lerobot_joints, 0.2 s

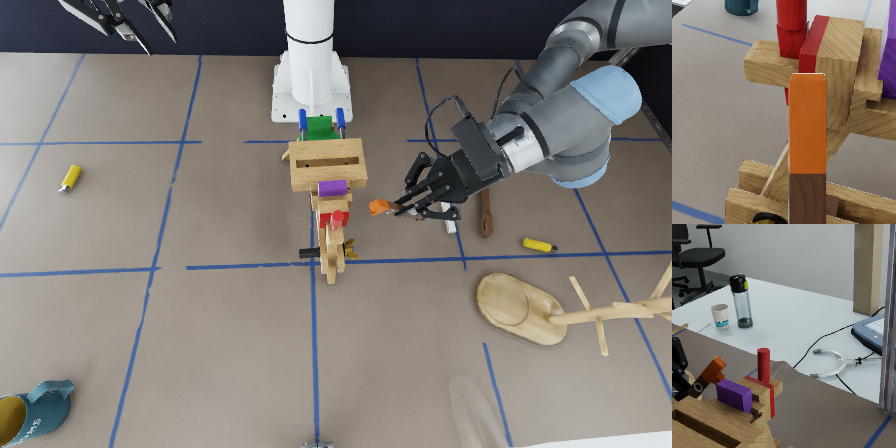R joints 30 -90 142 -49 77 36, 408 -200 452, 66 58 -48, 62 -78 -9, 36. L joints -53 -122 -80 -165 -132 -21, 577 156 258, 16 -74 -66, -95 -31 11, 15. Camera 807 5 703, -41 7 -91, 6 100 5
{"right_j1.pos": 29.9, "right_j2.pos": -90.0, "right_j3.pos": 142.0, "right_j4.pos": -48.6, "right_j5.pos": 77.2, "right_j6.pos": 36.0, "right_grip.pos": 41, "left_j1.pos": -52.9, "left_j2.pos": -121.9, "left_j3.pos": -80.2, "left_j4.pos": -164.9, "left_j5.pos": -132.3, "left_j6.pos": -21.2, "left_grip.pos": 17}

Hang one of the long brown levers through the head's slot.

{"right_j1.pos": 29.9, "right_j2.pos": -90.0, "right_j3.pos": 142.0, "right_j4.pos": -48.6, "right_j5.pos": 77.2, "right_j6.pos": 36.0, "right_grip.pos": 41, "left_j1.pos": -52.3, "left_j2.pos": -121.4, "left_j3.pos": -79.5, "left_j4.pos": -165.0, "left_j5.pos": -133.4, "left_j6.pos": -20.4, "left_grip.pos": 0}
